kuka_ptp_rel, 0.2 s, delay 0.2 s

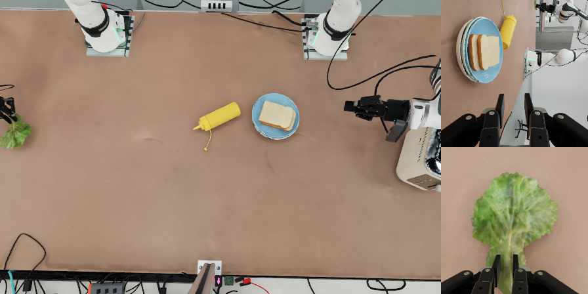R joints -51 15 14 -138 31 158 -91, 433 -823 64, 26 12 -96, 42 -91 0, 19. L joints 16 22 9 -120 -50 80 63, 426 481 208, -26 -92 -29, -8 -28 96, 28. Camera 868 33 1051, -32 0 -95, -1 100 0

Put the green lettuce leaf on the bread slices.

R: PTP_REL {A1 -0.24, A2 0.03, A3 0.08, A4 0.15, A5 -0.28, A6 -0.41, A7 0.55}
R: GRIP(0.1)
L: GRIP(28.4)
